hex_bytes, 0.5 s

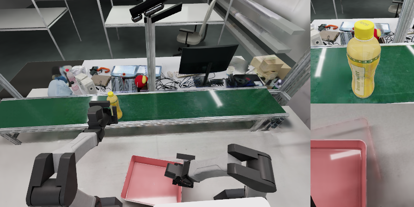R 133 880 209, 6 94 33, 99 -1 -16, 52. L -270 684 512, -1 40 92, 100 0 1, 74. Camera 1013, -1 75 67, 100 1 0

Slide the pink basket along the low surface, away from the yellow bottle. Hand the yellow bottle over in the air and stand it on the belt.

74281B9D67FF7FE80CAFB94C84BB2C7EF80780C00D
